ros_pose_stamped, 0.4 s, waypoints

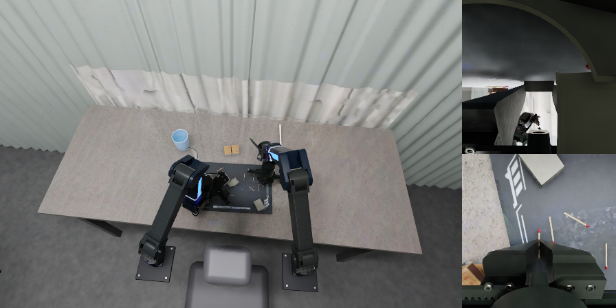R 367 -143 27, -19 4 -98, 17 99 1, 1. L 353 21 16, 55 -65 -53, 77 64 1, 32. Camera -100 -21 1161, 48 3 -88, 6 -100 0
right_pose: {position: {x: 0.3668, y: -0.1433, z: 0.0265}, orientation: {x: -0.085, y: -0.992, z: -0.011, w: 0.096}}
right_gripper: {position: 0.0006}
left_pose: {position: {x: 0.3532, y: 0.0214, z: 0.0159}, orientation: {x: 0.372, y: 0.793, z: -0.202, w: 0.438}}
left_gripper: {position: 0.0315}

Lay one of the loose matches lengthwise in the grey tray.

right_pose: {position: {x: 0.3613, y: -0.0906, z: 0.0557}, orientation: {x: -0.204, y: -0.968, z: -0.044, w: 0.140}}
right_gripper: {position: 0.0000}
left_pose: {position: {x: 0.3533, y: 0.0223, z: 0.0140}, orientation: {x: 0.371, y: 0.795, z: -0.201, w: 0.435}}
left_gripper: {position: 0.0216}
